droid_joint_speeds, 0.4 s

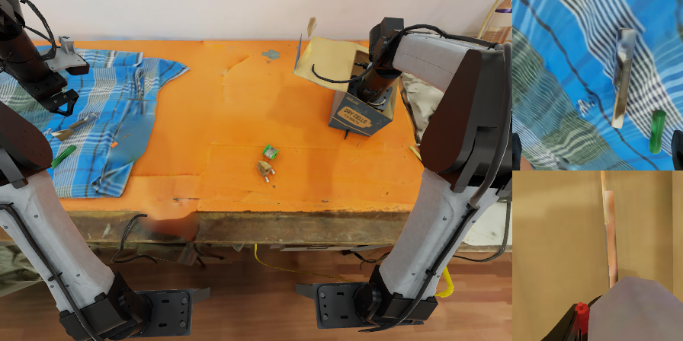R joints -7 128 98 -46 4 17, 479 -300 41, 24 -9 -97, -41 -91 -1, 23. L joints 22 139 136 -75 -15 64, 461 464 124, 9 31 -95, -63 -72 -30, 98. Camera 57 3 567, 41 -3 -91, -4 -100 2

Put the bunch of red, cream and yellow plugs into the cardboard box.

[0.00, 0.00, -0.01, 0.00, 0.00, 0.00, 1.00, 0.00, 0.00, 0.00, 0.00, 0.00, 0.00, 0.00]
